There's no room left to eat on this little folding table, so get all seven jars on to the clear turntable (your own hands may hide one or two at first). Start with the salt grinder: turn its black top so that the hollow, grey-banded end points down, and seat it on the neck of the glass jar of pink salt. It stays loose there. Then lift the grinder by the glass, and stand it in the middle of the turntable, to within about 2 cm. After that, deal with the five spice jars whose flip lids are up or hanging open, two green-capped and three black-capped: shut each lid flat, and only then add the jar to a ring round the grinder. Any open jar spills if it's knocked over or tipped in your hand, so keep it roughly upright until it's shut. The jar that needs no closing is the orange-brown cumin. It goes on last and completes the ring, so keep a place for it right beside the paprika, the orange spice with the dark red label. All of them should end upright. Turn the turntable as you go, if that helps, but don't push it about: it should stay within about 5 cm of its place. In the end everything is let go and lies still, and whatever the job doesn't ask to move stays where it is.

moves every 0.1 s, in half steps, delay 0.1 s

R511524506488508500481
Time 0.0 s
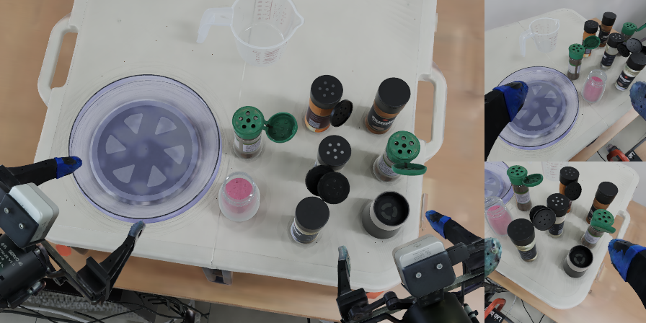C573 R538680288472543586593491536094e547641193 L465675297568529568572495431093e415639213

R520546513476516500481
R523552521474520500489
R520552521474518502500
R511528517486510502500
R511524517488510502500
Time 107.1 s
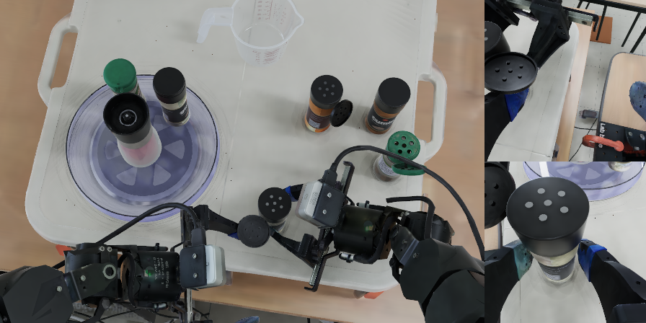C573 R507713300414542529533502595037e555649250 L504709278591541505506500400093e421654250

L495456497
L498456500
L506460509
L510462515
L514468524
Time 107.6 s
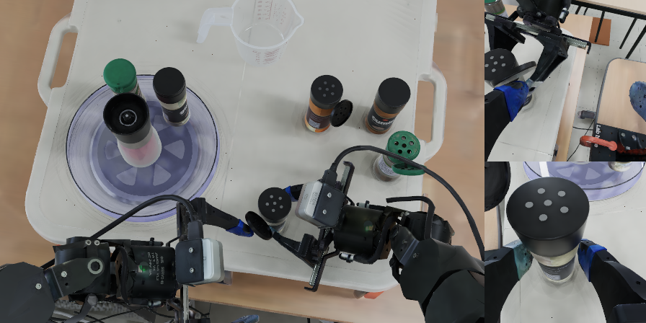C573 R507713300414542529533502595037e555649250 L505700278591541505506499400093e417651250

L517474532
L522488537e515504530
L526496534e521506533
L522510527
L521516521
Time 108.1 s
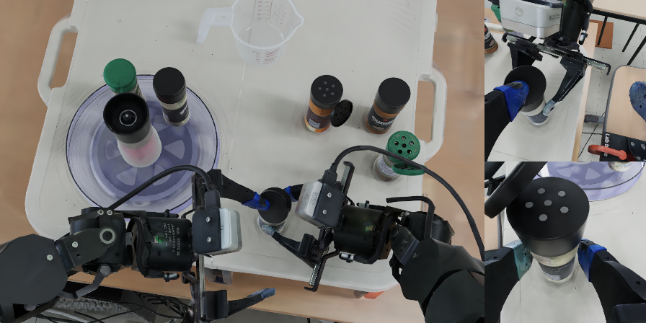C573 R507713300414542529533502595037e555649250 L510696286591540506506500400093e421653255

L514520510
L505524503
L498516498
L497510496
L495492497
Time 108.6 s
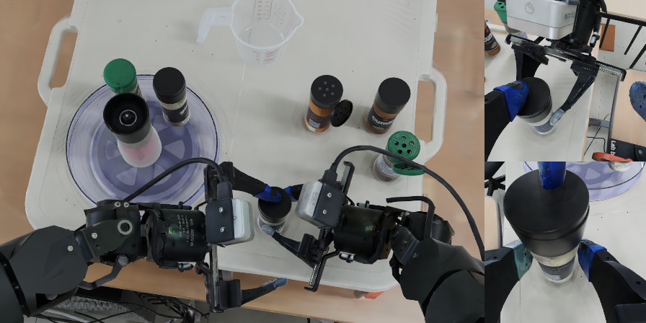C573 R507713300414542529533502594037e555649250 L512699288592539506507499400093e423654257

L495472497
L461448496e448466502
L424434496e418442497
L441462497
L483484497
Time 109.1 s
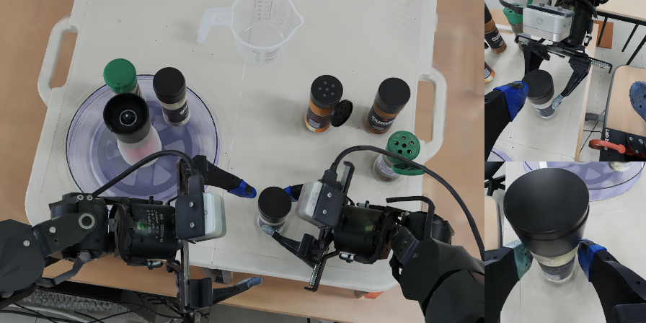C573 R507713300414542529533502594037e555649250 L502690287591542506506500400093e415648257

L501494496
L500498498
hold
hold
hold
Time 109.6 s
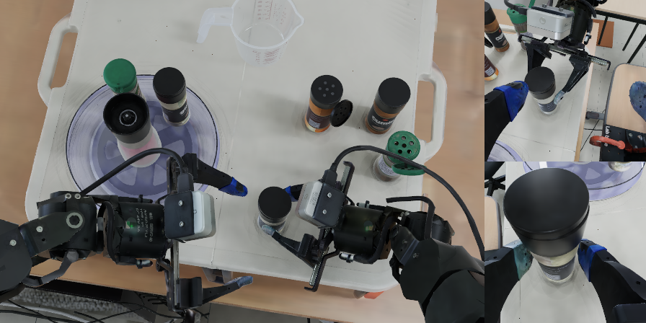C573 R507713300414542529533502594037e555649250 L502689287591541505506500400093e413646257

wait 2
R482480515500504500490 L475500496
R464460530500508500490 L452500491
R457446535503510506490 L440504493
R455440535503510508490 L442502493
R457444533501510504490 L440502491
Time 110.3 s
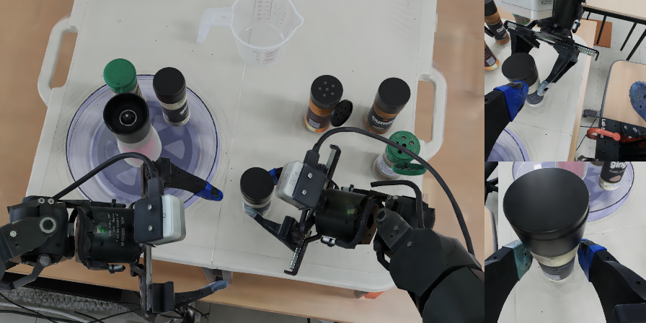C573 R501707305416544532537502593037e556648249 L494689285591540505506498400093e408641255

R459444535503510504490 L442502493
R459442535503510504490 L442502493
R458442539503510504490 L440502493
R455442537505508505490 L440504491
R452440542505510505490e490496526 L463506496
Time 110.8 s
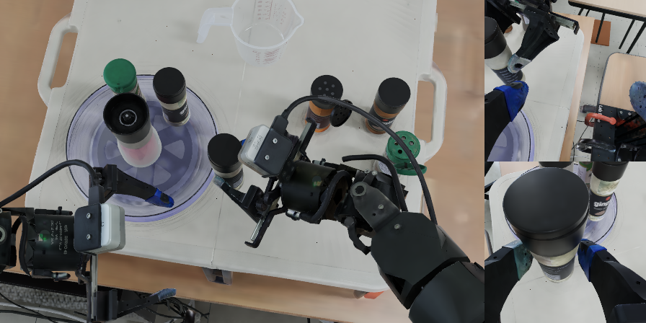C573 R491695313420545539545502589037e556648250 L479688283592540505506499400093e401632253

R452442544505512503490e484496529 L486506500
R454448540505508503490 Le500494510
R462494526503504506490 Le500492512
R475538524503506504490
R488558516
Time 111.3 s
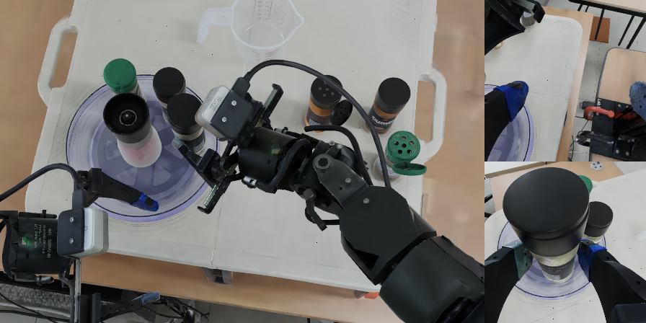C573 R482688321421542545551502586037e551649255 L477689283591541505506499400093e400629253

R493556505
R496550499
R497546496
R497538496
R496530499
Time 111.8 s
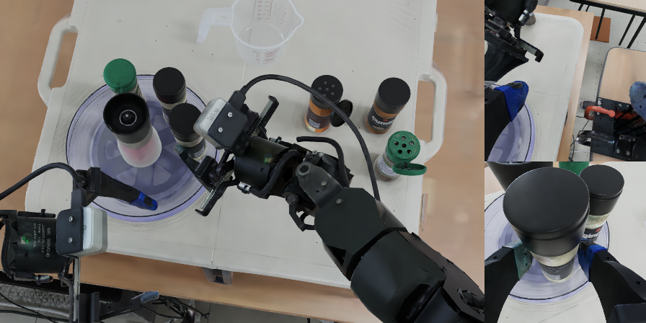C573 R481702323423543547552501585037e544652258 L477689283591541505506499400093e400629253

R495522497
R496514499
R496510499
R496512499
R498510498
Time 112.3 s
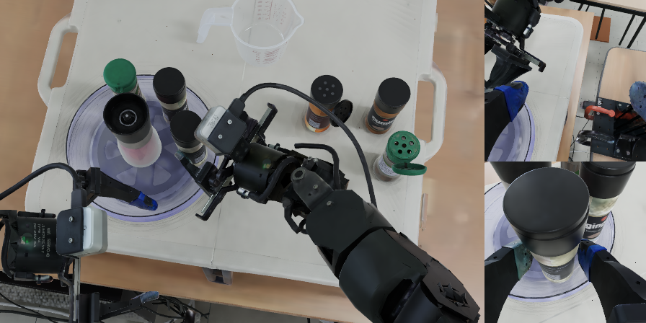C573 R481706323423543547552502585037e540652259 L477689283591541505506499400093e400629253

R498510498
R496510499
R496508499 Le500492510
R496502499 Le500492510
hold
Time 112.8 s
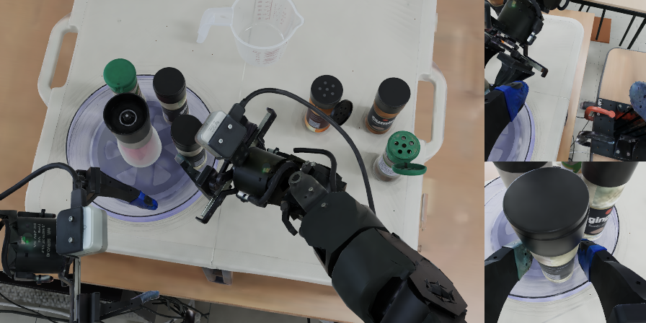C573 R481708322423542547553502585037e538653259 L477689283591541505506499400093e400629254

hold
hold
hold
hold
hold
hold
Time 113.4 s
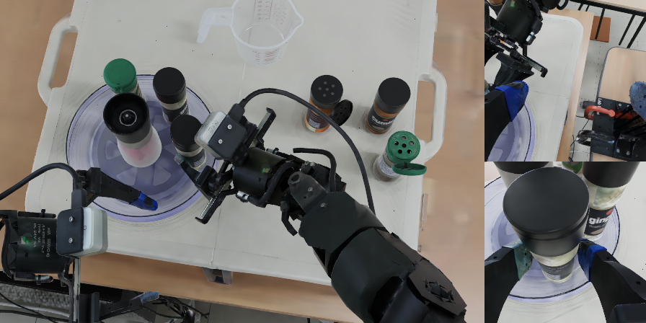C573 R481708322422542547552502585037e538653259 L477689283591541505506499400093e400630254

R500502500500500500516 L520504499501488492460
R500500500500500500516 L542510497503476483460
R522488486500500500514 L554516485501474478460
R546474472 L554518483501474478460
R541482479 L531512489500484488460
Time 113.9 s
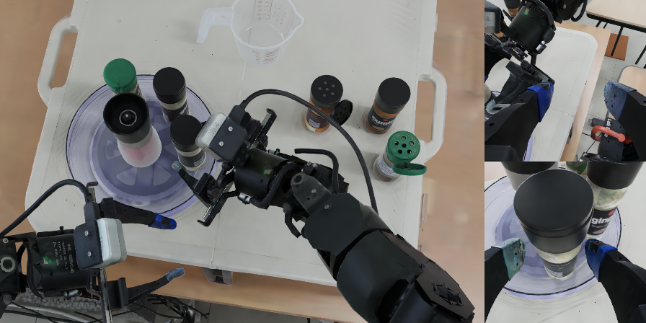C573 R484706319422543545551501586052e542652257 L486691284593528524525501403031e403636252

R544482481 L533510489500484488470
R547470474 L542512495503476483487
R540478484 L537510490500486486500
R547482489500514502508 L513506490
R555474487503524504508 L498504498
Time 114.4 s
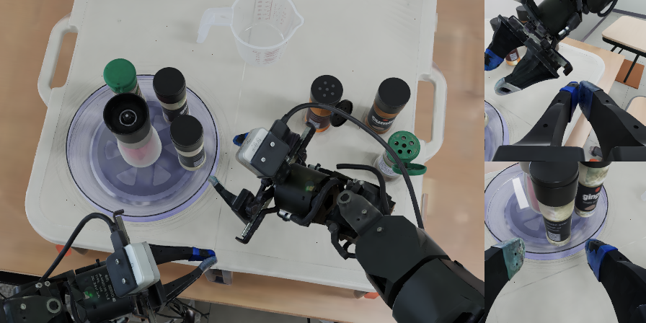C573 R493702315423543547553501585054e554650250 L493693282592519535536498407000e409644248

R572472485502528502500
R549484488500518502500
R547480489502518502500e521492456
R557474489505524503500e526486447
R574472484502528502500
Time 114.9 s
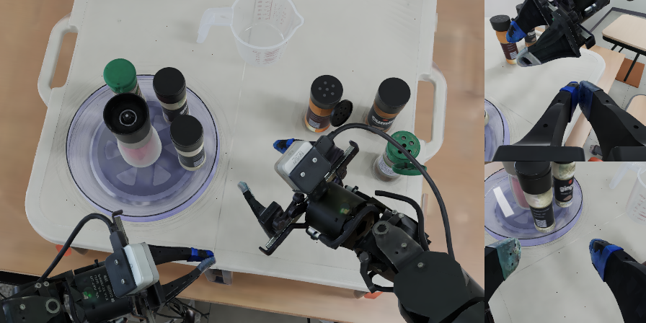C573 R507696311433540563568501573060e562646239 L493693282592519535536498407000e409644248

R551482488500518502500
R547480489502518502500
R557474489505524503500
R572472485504528501500
R549482488502518500500
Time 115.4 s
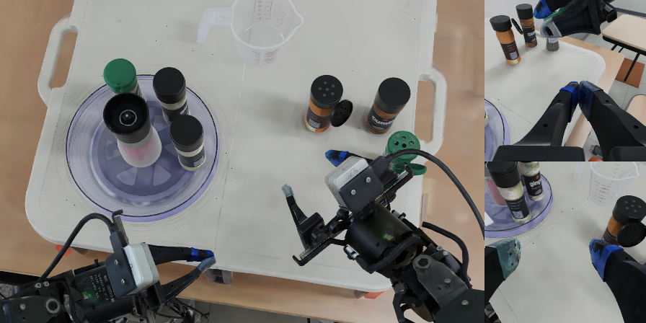C573 R520692308444538574580501560060e568641230 L493693282592519535536498407000e409644248

R547480489502518502500
R559472487503524504500
R574472484502528500500
R549482488502518500500
R547482489502518500500
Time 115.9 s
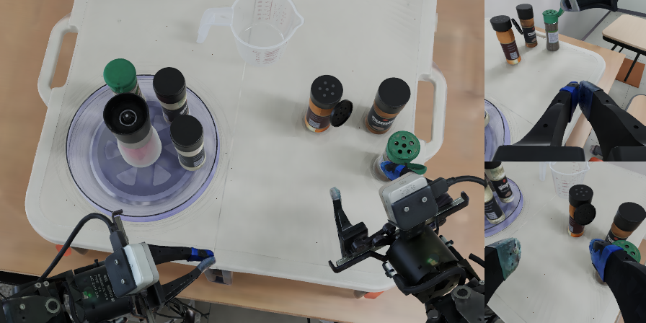C573 R535686304459537584590500543060e573632224 L493693282592519535536498407000e409644248

R561474486504524501500
R574470482504526501500
R546482487502516500500
R544510497502516500500e496504486
R555528503502524502500e486528486
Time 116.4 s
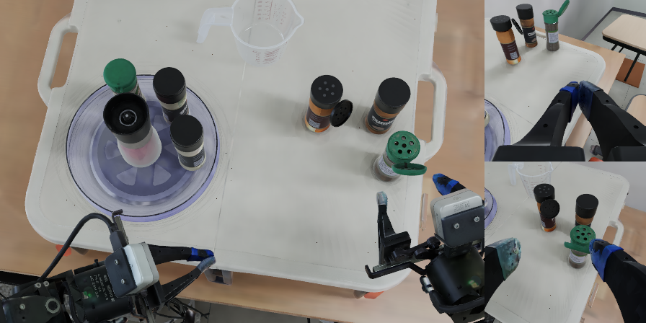C573 R547682301472534590596501529060e575626221 L493693282592519535536498407000e409644248

R553530502500522500500
R526542508502512500500
R507556519
R500566524
R499544520
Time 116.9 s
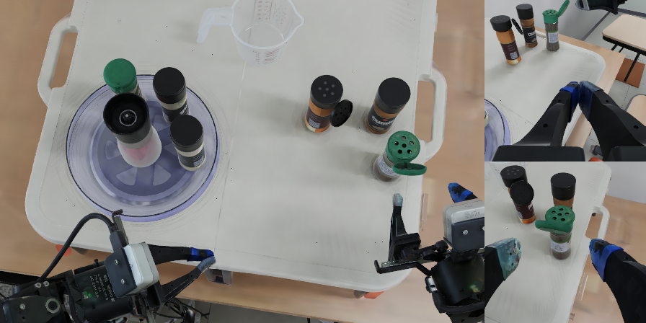C573 R553695303482534592598502519060e570636220 L493693282592519535536498407000e409644248

R503534518
R502532516
R500534514
R500526514
R502518512
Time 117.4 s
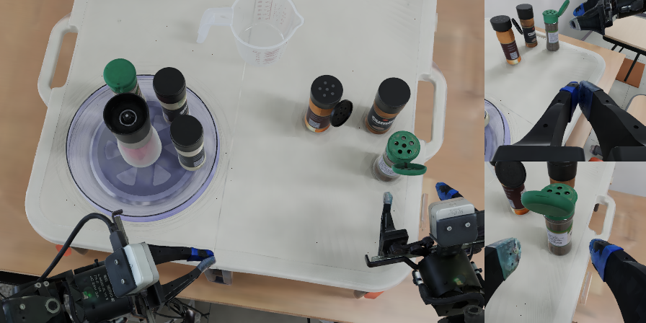C573 R553704306482534593598502518060e565644224 L493693282592519535536498407000e409644248

R502514510
R501512508
R501512508
R502512510
R500512510
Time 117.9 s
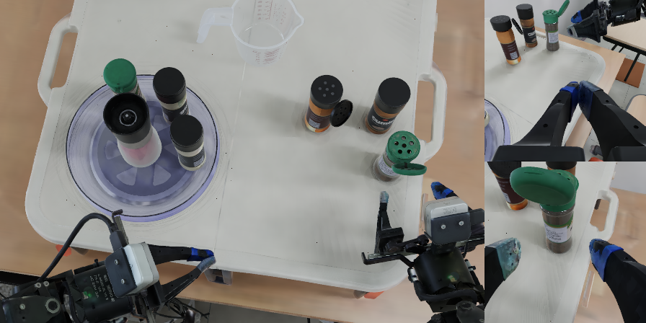C573 R553708307483533593598502518060e562647226 L493693282592519535536498407000e409644248

R501506508
R503500504
R503496504
R501496504
R503496504
R502498502
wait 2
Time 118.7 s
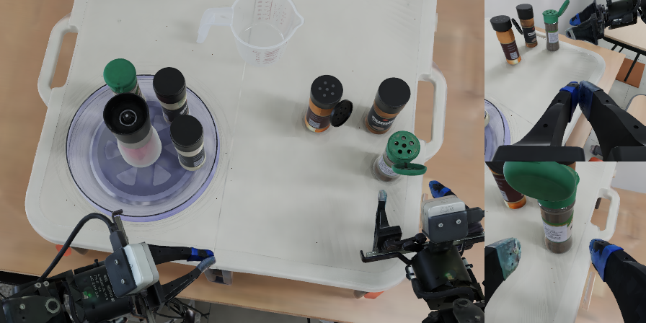C573 R553709308483533593598502518060e561649228 L493693282592519535536498407000e409644248

hold
R495500531
R489500560
R489496548
R492498540
R494508539
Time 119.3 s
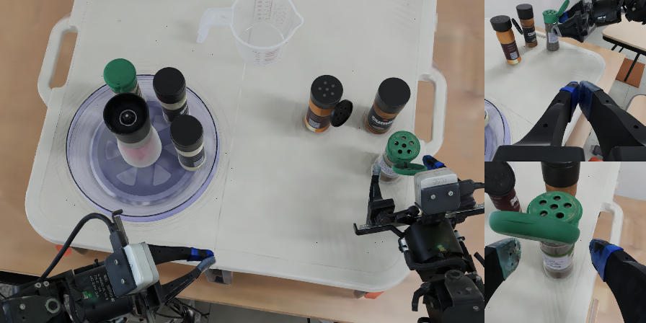C573 R551709316483532593598501518060e558651233 L493693282592519535536498407000e409644248

R493504531500500502460
R494500513500498502460
R500504498498498500460
R500502498498500500465
R500502498498500500465
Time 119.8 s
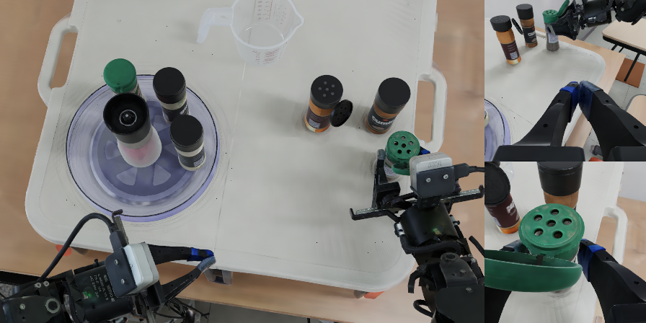C573 R550709321482532593598502518036e556652237 L493693282592519535536498407000e409644248

R502504498498500498465
R502496498
R500486498
R479486479502514500490
R457490460502528502490
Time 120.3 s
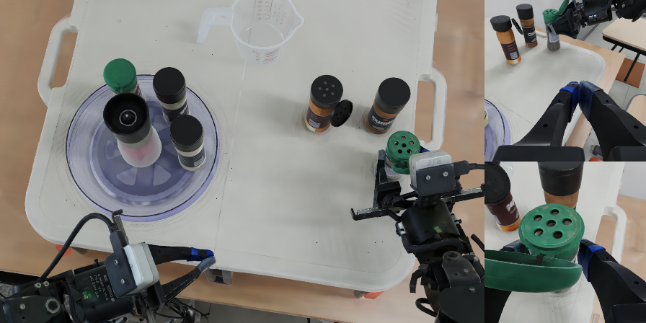C573 R551708320487534593599499514036e557652235 L493693282592519535536498407000e409644248

R452498463501520506490
R450498463501520506490
R454492463502530502490
R456496466503522506490
R452498463501520506490
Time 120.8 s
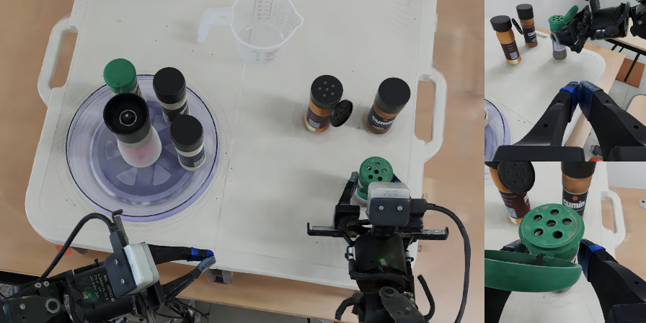C573 R538709310505534594600502494036e552655225 L493693282592519535536498407000e409644248

R457494458502530500490
R455494469503522504490e446520466
R450496467503520506490e434518464
R459496458502532502490
R462498463500524502490
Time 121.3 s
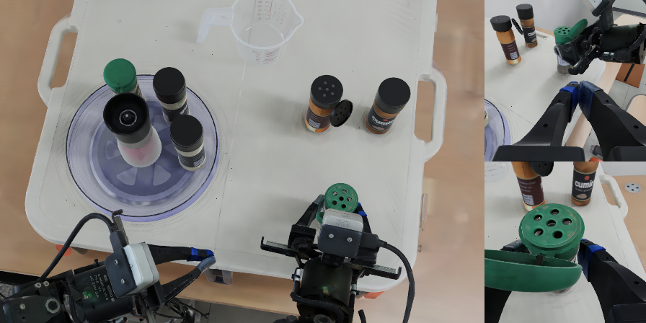C573 R529708300527534590596500472036e541658219 L493693282592519535536498407000e409644248

R479506485501510504490
R502510498e470502489
R504508501e470502489
R506506497
R504502497500502500516
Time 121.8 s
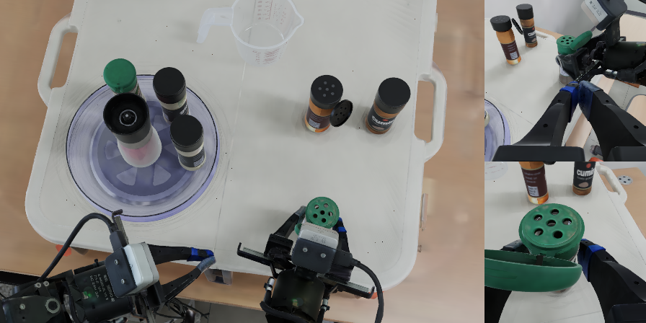C573 R526709299529533590595502468036e532660216 L493693282592519535536498407000e409644248

R504502497500502500516
R504502497500502500514
hold
hold
hold
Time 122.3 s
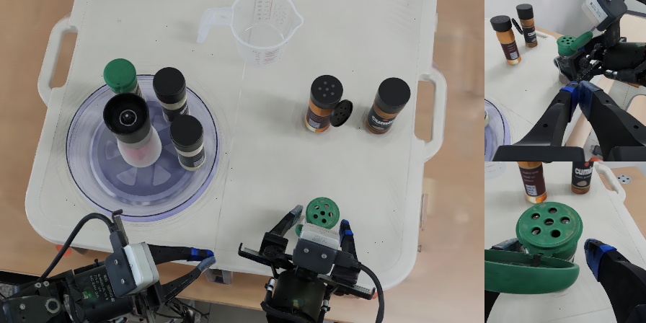C573 R526710299530533589595502468051e532660216 L493693282592519535536498407000e409644248

hold
R498500500500484498500
R496502501498466498500
R500504498495458497500
R498502498497458496500e545486493
R494500501500460498500e540486496
